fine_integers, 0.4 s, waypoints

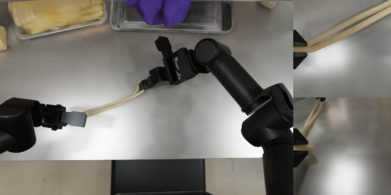R 398 53 33, -20 69 -69, 19 -67 -72, 10. L 270 354 29, 0 0 -100, -99 13 0, 10. Camera 193 2 917, 18 4 -98, 0 -100 -4
39847,5307,3313,-23198,-3214,1379,1017,26985,35393,2876,20723,-23565,1,1011

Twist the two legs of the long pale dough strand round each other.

39768,5677,3463,-23097,-3209,1375,772,26805,35411,2189,20686,-23584,5,768
